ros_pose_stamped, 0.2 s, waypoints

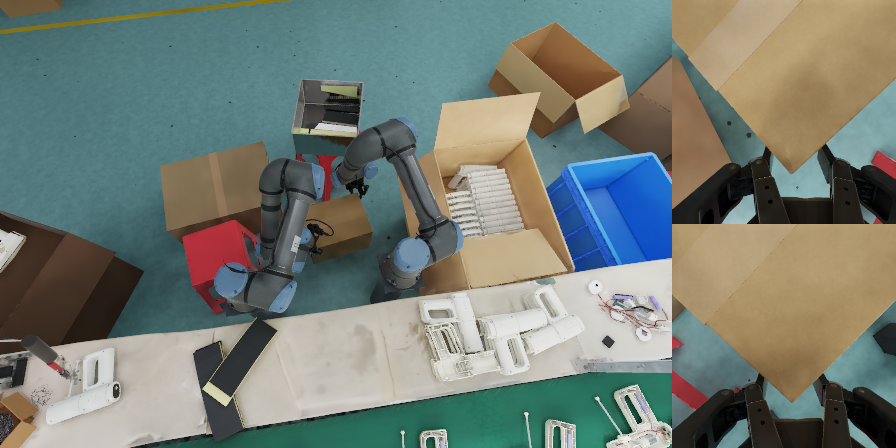R -255 -42 419, -11 9 -99, 59 81 1, 51. L -535 238 416, 35 -3 -94, -57 -80 -19, 49. Camera 324 -2 2049, -40 6 -92, 14 99 0
right_pose: {position: {x: -0.2549, y: -0.0423, z: 0.4190}, orientation: {x: -0.310, y: -0.948, z: -0.026, w: 0.068}}
right_gripper: {position: 0.0508}
left_pose: {position: {x: -0.5353, y: 0.2385, z: 0.4160}, orientation: {x: -0.933, y: 0.312, z: -0.173, w: 0.042}}
left_gripper: {position: 0.0486}

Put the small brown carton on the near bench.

right_pose: {position: {x: -0.2609, y: -0.0287, z: 0.4698}, orientation: {x: -0.293, y: -0.953, z: -0.029, w: 0.075}}
right_gripper: {position: 0.0133}
left_pose: {position: {x: -0.5458, y: 0.2370, z: 0.4645}, orientation: {x: -0.937, y: 0.297, z: -0.177, w: 0.043}}
left_gripper: {position: 0.0098}
